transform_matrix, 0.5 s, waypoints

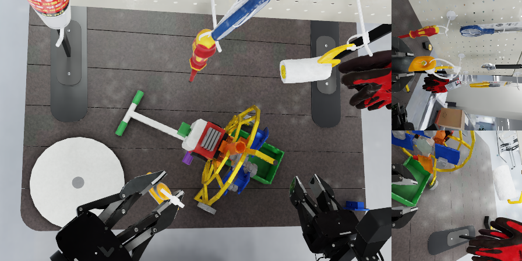R 430 -136 147, 79 16 -59, 9 -98 -15, 34. L 431 160 389, 63 -76 -18, -77 -64 0, 23. Camera 446 212 856, 12 -19 -98, -1 -98 19
right matrix: 0.600 0.092 0.795 0.430 -0.063 -0.985 0.162 -0.136 0.798 -0.147 -0.585 0.147; gripper: 0.034
left matrix: 0.110 -0.772 0.626 0.431 -0.136 -0.636 -0.760 0.160 0.985 -0.001 -0.175 0.389; gripper: 0.023

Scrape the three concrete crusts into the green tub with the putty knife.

right matrix: 0.389 0.651 0.652 0.412 0.149 -0.743 0.652 -0.150 0.909 -0.157 -0.386 0.219
left matrix: 0.023 -0.984 0.179 0.394 -0.177 -0.180 -0.968 0.046 0.984 -0.009 -0.178 0.397; gripper: 0.000
